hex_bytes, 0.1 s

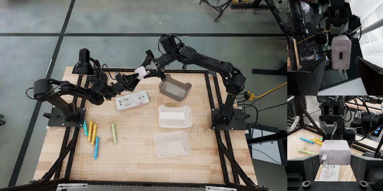R 2 638 432, -86 35 -37, -43 -10 90, 50. L -24 640 406, 87 -30 39, -23 -95 -22, 51. Camera 923, 1 90 43, 100 -1 0

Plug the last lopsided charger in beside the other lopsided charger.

800800800800800800E5E80080181680080080061E
